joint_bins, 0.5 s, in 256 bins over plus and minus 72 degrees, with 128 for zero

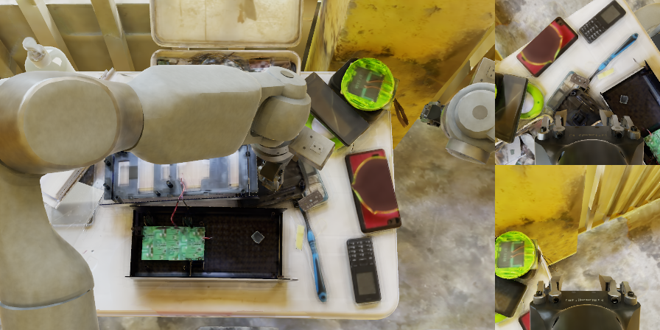R joints 12 27 -64 107 146 -13 71, 491 -333 127, 31 -16 -94, -46 -89 0, 59. L joints 131 85 -72 -94 -59 18 39, 411 -42 136, -2 -13 -99, -81 58 -6, 55. Camera 89 40 1244, 29 -1 -96, -4 -100 0

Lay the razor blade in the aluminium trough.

128 128 128 128 128 128 128 150 143 133 117 136 158 121 139 139
